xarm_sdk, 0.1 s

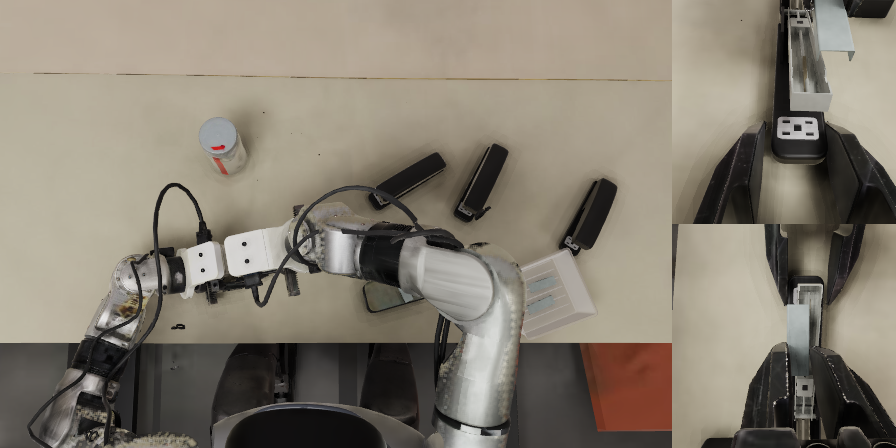R 230 43 66, -10 30 -95, 97 23 -3, 12. L 228 84 10, 19 -88 -43, -98 -22 1, 29. Camera 153 -2 855, 16 -3 -99, 3 -100 3
right.set_servo_cartesian([230.2, 42.6, 66.4, -178.0, -18.5, 102.5])
right.set_gripper_position(121)
left.set_servo_cartesian([228.5, 83.6, 9.6, 178.5, -64.5, -75.9])
left.set_gripper_position(300)

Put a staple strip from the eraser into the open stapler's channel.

right.set_servo_cartesian([235.1, 44.5, 68.6, -179.6, -18.6, 103.2])
right.set_gripper_position(88)
left.set_servo_cartesian([228.4, 83.8, 9.6, 178.4, -64.5, -75.8])
left.set_gripper_position(0)
